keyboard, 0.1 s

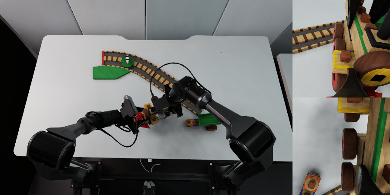R 95 816 286, -14 99 6, -40 -11 91, 31. L -13 812 238, 81 51 28, 40 -14 -91, 51. Camera 954, 0 93 37, 100 0 0

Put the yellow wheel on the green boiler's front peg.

R> x16 L> x11
